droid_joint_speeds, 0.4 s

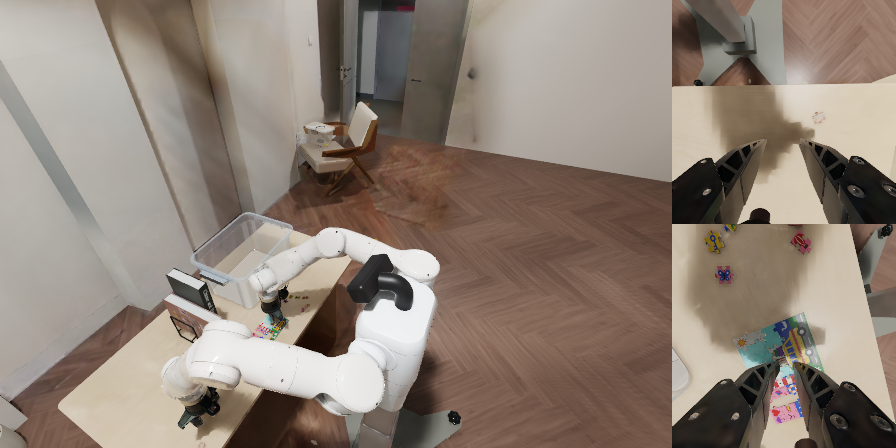R joints 4 -90 -53 -52 -100 -41 -40, 503 -42 33, 1 -1 -100, -95 30 -1, 23. L joints -32 -62 91 -84 26 -36 2, 420 361 72, 0 0 -100, -8 100 0, 39. Camera -158 501 1169, 43 -67 -61, -84 -54 0

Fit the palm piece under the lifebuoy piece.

[0.10, 0.32, 0.00, -0.26, 0.40, -0.15, 0.38, 0.72, 0.00, 0.00, 0.00, 0.00, 0.00, 0.00, 0.00, 0.54]
